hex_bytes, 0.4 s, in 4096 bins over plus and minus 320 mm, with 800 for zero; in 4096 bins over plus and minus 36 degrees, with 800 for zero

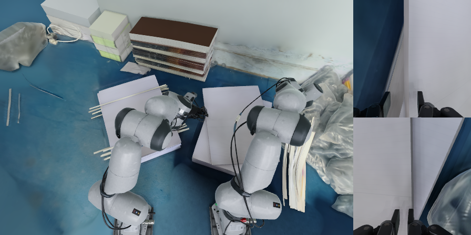R 589 1155 603, -35 94 -3, 94 35 2, 16. L 177 1170 638, 71 71 3, 71 -71 2, 41. Camera 1237, 0 88 47, 100 1 0

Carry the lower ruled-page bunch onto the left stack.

8067F97E0800800800D287FE8028008008008008AD
